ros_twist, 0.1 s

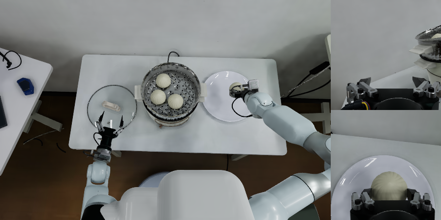R 598 -340 140, 56 6 -82, 12 -99 0, 71. L 441 292 182, 98 -11 -14, -15 -94 -31, 90. Camera 76 22 1345, 32 1 -95, 2 -100 -1

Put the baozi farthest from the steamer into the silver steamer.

right_twist: {linear: {x: 0.009, y: 0.076, z: 0.059}, angular: {x: 0.02, y: -0.04, z: 0.03}}
right_gripper: {position: 0.068}
left_twist: {linear: {x: 0.019, y: 0.026, z: 0.007}, angular: {x: 0.07, y: 0.05, z: -0.09}}
left_gripper: {position: 0.089}
